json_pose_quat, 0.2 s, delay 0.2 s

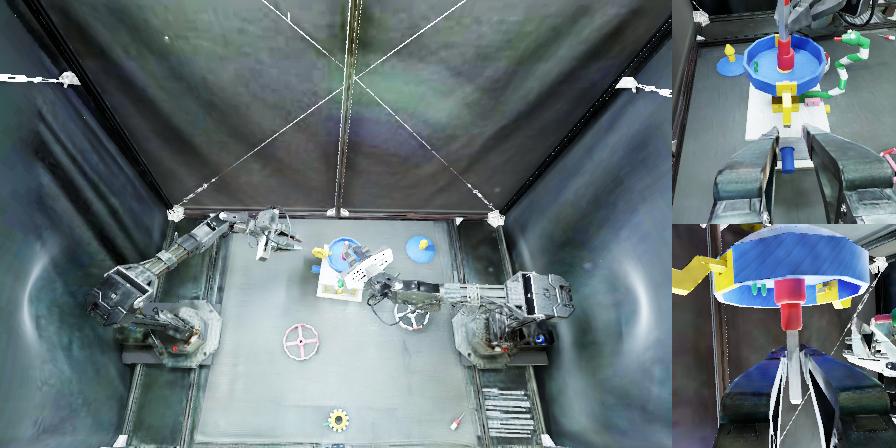R 186 -18 270, 70 50 -51, -57 82 1, 9. L 210 122 249, -13 -92 -38, -99 13 2, 17. Camera -230 48 1236, 46 -3 -89, 0 -100 3
{"right": {"position": [0.186, -0.018, 0.270], "rotation": [0.471, -0.258, 0.830, 0.154], "gripper": 0.009}, "left": {"position": [0.210, 0.122, 0.249], "rotation": [0.423, 0.554, -0.620, 0.361], "gripper": 0.017}}

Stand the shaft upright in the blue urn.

{"right": {"position": [0.186, -0.016, 0.266], "rotation": [0.472, -0.260, 0.828, 0.155], "gripper": 0.000}, "left": {"position": [0.210, 0.122, 0.248], "gripper": 0.016}}
